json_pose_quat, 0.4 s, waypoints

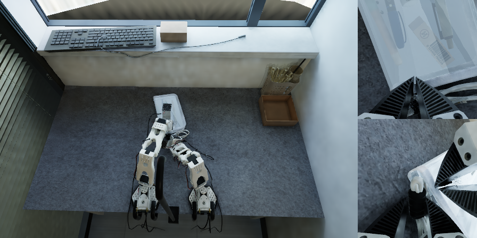R 256 27 22, 73 42 -55, 68 -32 66, 11. L 281 24 38, 29 -10 -95, -11 -99 7, 0. Camera -154 -37 927, 48 2 -88, 1 -100 -2
{"right": {"position": [0.256, 0.027, 0.022], "rotation": [0.092, 0.664, 0.577, 0.466], "gripper": 0.011}, "left": {"position": [0.281, 0.024, 0.038], "rotation": [0.043, 0.987, -0.048, 0.149], "gripper": 0.000}}

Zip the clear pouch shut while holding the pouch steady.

{"right": {"position": [0.246, 0.062, 0.021], "rotation": [0.078, 0.647, 0.598, 0.467], "gripper": 0.000}, "left": {"position": [0.277, 0.025, 0.032], "rotation": [0.043, 0.987, -0.046, 0.149]}}
